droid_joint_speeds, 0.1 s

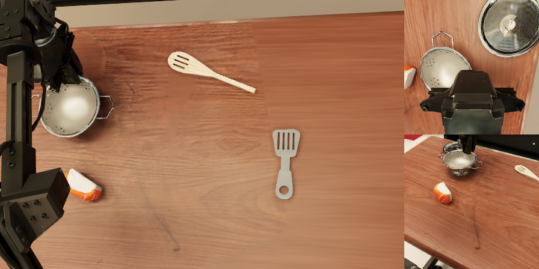R joints 13 46 -37 5 96 -76, 408 99 46, -24 1 -97, 97 -4 -24, 8. Camera 150 -249 724, 23 20 -95, 3 -98 -20

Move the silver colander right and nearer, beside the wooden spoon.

[-0.07, -0.17, 0.03, -0.02, 0.14, -0.06, 1.00]
